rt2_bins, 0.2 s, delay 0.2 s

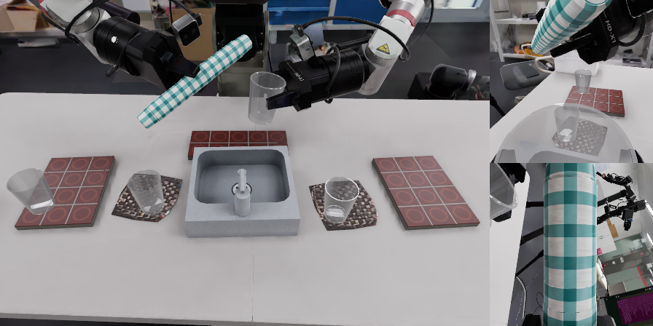R 312 -65 316, 50 85 -12, 41 -11 90, 32. L 252 63 252, 30 -95 -10, -95 -30 -1, 66. Camera 811 32 600, -72 -1 -69, -2 100 0

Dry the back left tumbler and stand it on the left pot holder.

0 130 125 120 120 105 116 255 128 129 129 128 128 136 184
